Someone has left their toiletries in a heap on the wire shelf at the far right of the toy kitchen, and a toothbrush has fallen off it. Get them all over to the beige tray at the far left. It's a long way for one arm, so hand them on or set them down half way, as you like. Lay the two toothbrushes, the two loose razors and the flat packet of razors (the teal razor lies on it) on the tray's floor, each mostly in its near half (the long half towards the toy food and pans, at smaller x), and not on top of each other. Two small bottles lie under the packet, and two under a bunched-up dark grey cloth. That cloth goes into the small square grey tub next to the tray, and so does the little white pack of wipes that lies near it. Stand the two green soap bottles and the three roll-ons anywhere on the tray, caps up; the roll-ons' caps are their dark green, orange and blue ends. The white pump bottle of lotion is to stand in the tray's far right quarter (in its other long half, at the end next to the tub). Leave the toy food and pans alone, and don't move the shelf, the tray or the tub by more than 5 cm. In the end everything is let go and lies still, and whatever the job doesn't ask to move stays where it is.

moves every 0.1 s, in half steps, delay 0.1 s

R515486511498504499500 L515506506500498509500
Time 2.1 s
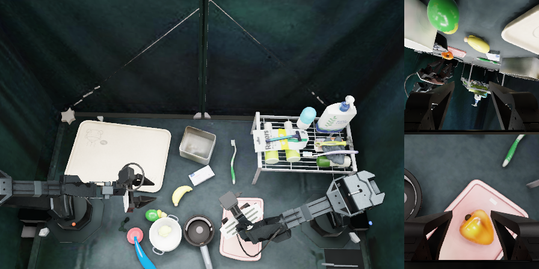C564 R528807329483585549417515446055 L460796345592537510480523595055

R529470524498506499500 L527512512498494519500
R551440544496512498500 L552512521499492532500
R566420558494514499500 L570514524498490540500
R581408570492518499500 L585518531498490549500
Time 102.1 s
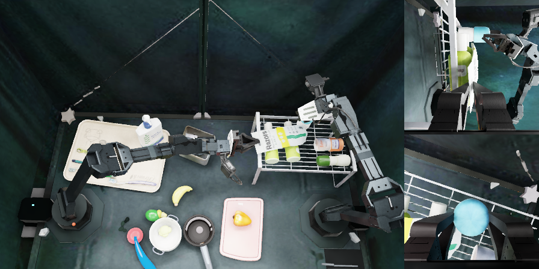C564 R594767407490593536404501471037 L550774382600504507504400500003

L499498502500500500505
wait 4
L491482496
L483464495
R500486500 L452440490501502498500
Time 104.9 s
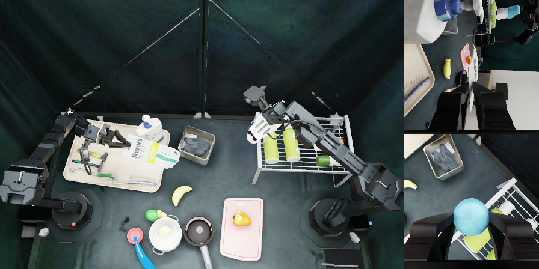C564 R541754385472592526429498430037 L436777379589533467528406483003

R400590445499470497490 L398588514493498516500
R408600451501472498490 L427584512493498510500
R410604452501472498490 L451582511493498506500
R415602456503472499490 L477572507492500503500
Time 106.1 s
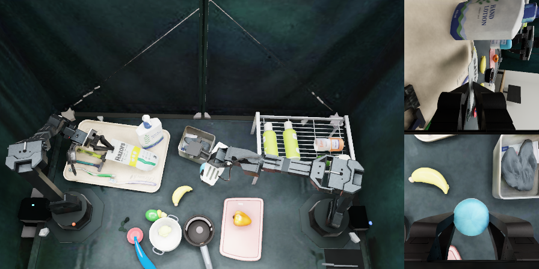C564 R503798365466593514461500408037 L418802386585542469539409482003

R499518502 L500518485493500497500
R500518500 L502512486493500497500
R500518500 L502512486492500499500
R500518500 L502512486492500499500
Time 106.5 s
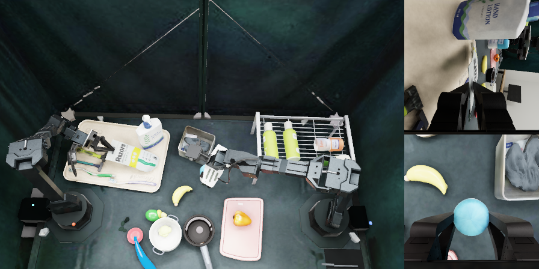C564 R503802365466593514462500408037 L417803386585542469538409482003

R502516501 L502510486492500499500
R500508500 L500508489
L501504494
L500502496
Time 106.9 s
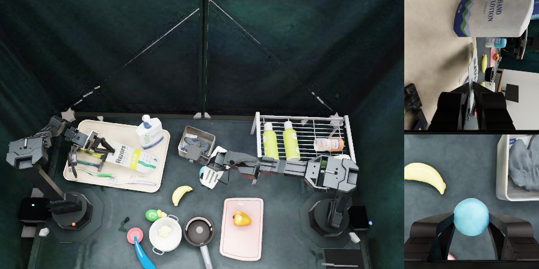C564 R503805365466593514462500408037 L418805384585541468538409485003

hold
hold
hold
hold
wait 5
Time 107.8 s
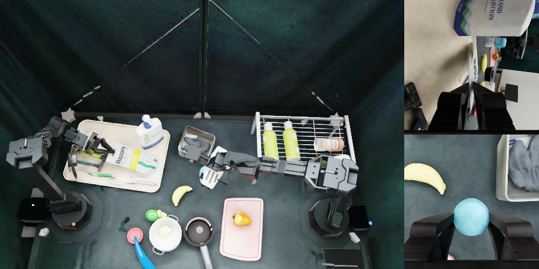C564 R503805365466593515462501408037 L418805384585541467538409485003

hold
R502498501500500500519 L499500502500500500540
R502498501500500500519 L499500502500500500540
R500498500499500502513 L500500500500500500540
L500500500500500500520
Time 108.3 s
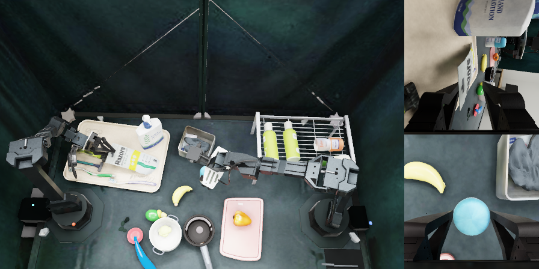C564 R503805365466593515462501408053 L418805384585540468538409485041

R497494501 L500500500500500500507
R499494502
R499496502
hold
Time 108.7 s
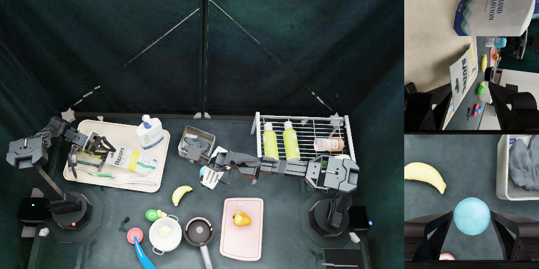C564 R503805365466593515462500408054 L418805384585540468538409485054

L500506500502500505500
L497512503504500511500
R504486500 L493518501507502518500
R512472499 L491522500508502526500
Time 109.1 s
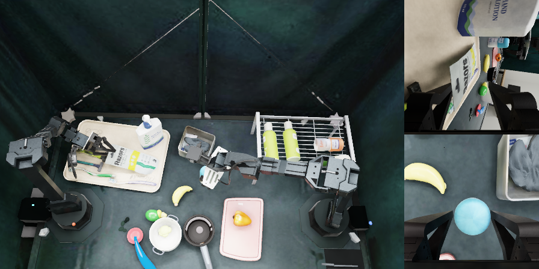C564 R503805365465593514462500408054 L417807384584544468541410485054

R516458494 L492520503510502526500
R518452495 L492518503512500523500
R531440498496512500500 L494512504510500517500
R542428503491524500500 L495508502507500514500
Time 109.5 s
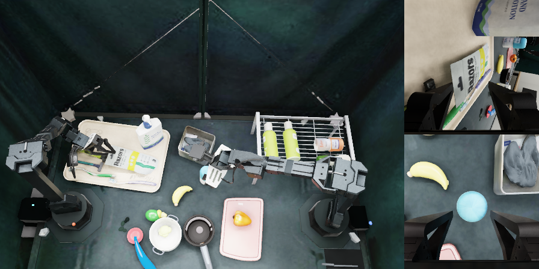C564 R506798364465593514462500408054 L415811385577557471553418480054

R553430513486542502500 L489492504505502509500
R558438523481554505500 L482480507
R560448527481560505500 L475468513
R561458525479562504500 L470462518
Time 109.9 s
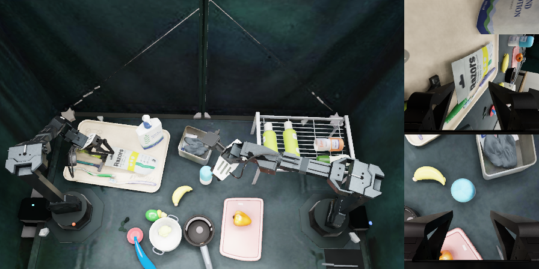C564 R516786366467593514440491421054 L413810385574560470557420479054

R563464521479562502500 L483444514503496499500
R563466521478560501500 L498428510503494499500
R563468521480560500500 L539410495503492497500
R564470524480562500500 L574400485504488495500
